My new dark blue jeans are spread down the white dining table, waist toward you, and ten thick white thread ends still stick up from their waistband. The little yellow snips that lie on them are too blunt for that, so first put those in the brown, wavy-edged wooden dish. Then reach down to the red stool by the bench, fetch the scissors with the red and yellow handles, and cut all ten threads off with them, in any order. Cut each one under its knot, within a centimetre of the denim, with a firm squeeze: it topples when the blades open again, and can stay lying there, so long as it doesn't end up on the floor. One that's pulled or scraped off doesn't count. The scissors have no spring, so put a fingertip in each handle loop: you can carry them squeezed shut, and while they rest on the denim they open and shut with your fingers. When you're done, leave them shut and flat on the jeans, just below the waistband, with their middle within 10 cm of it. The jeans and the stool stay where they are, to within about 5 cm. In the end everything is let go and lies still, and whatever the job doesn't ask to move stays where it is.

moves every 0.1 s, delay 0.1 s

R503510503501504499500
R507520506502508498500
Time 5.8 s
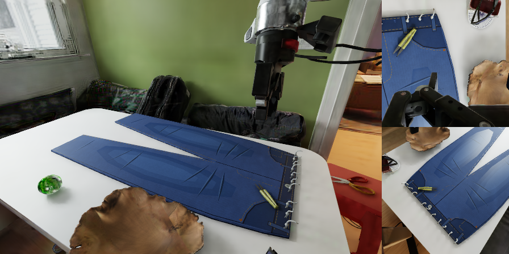C525 R540540343492596475443475422088e637428298

R511532509504514497490
R515540511505517496490
R518544513506519495487
R519544514507519495495
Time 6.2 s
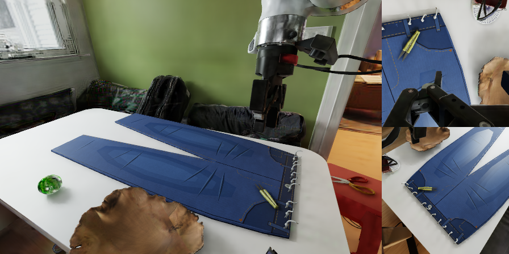C525 R542550345491597479432479430077e635429300

R519544514507519495491
R519543514507519495495
R519543513507520495491
R518543513507520495495
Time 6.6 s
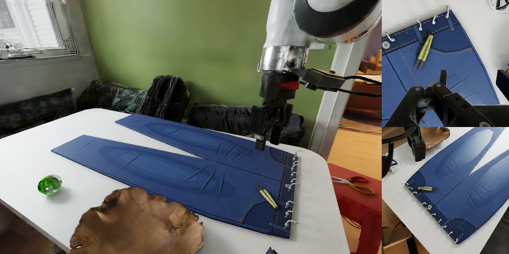C525 R547562349493599486419486443066e632430303

R518543513507519495491
R518543513507519495495
R517543513507519495490
R516544512506520495495
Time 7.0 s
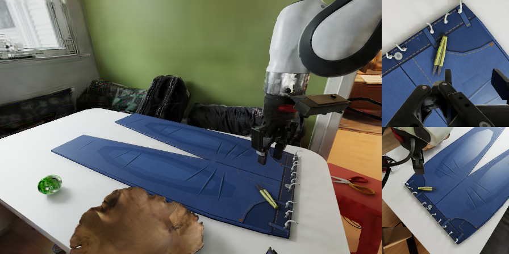C525 R551573352495600492411493456056e627431306

R514544511505518496491
R512543510505515497500
R511539509504512498495
R509533507503509498500
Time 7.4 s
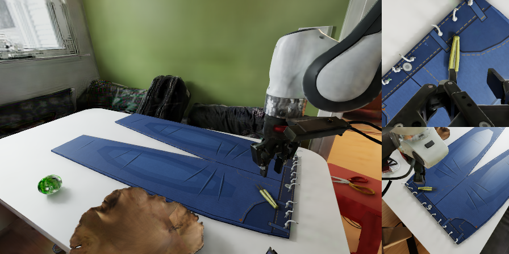C525 R555586355499600497404498471046e621435312

R506522504502506499500
R503517503502504499500
R501513502502502500500
R500512502
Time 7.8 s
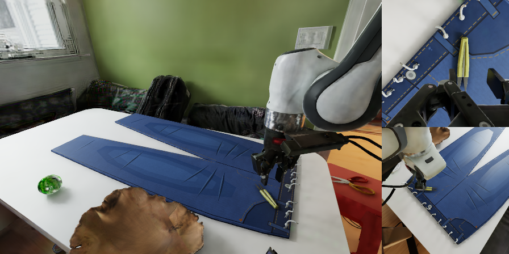C525 R557593356500600499403500476046e616438317

R500512502
R500512503
R500512503
R500511503
